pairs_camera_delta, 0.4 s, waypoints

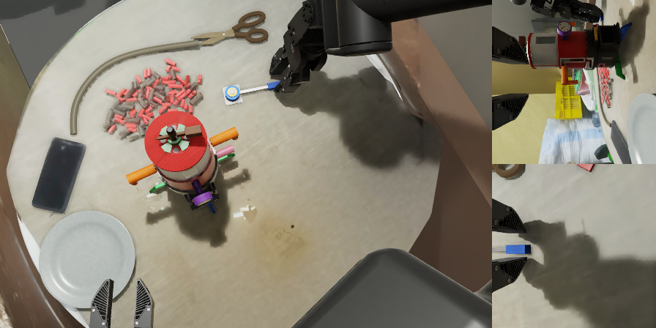R 68 -166 1045, -30 27 91, 21 95 -22, 32. L -181 183 771, -1 -93 36, -100 0 -3, 40. Camera 1005, 0 -22 -98

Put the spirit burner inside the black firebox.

R: position x=+0 y=+0 z=+1 rotation rx=+0.0 ry=+0.5 rz=-0.4 grip=-32 | L: grip=+1
